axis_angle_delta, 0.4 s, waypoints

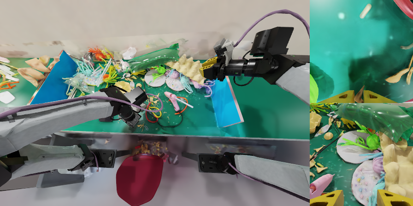R 380 -196 225, 47 74 -48, 84 -55 -1, 29. L 185 129 37, -1 1 -100, -57 -82 0, 7. Camera 57 -3 550, 42 3 -91, 4 -100 -2

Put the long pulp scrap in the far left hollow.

right position: 0.0 0.0 0.0; rotation: -0.16 -0.97 0.16 0.1; gripper: 2.9
left position: 1.3 0.7 4.8; rotation: -0.17 -0.34 -0.93 0.6; gripper: 0.2
